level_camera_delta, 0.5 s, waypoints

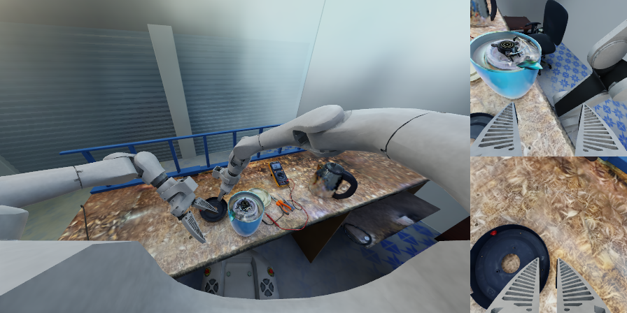R -86 627 526, -31 94 15, 43 -1 90, 29. L -101 507 290, 67 69 -26, -19 -17 -97, 118. Base. Camera 656, 0 54 84, 100 0 0

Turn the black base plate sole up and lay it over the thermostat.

R496504499499500500471 L500500500500500500501 B500500500
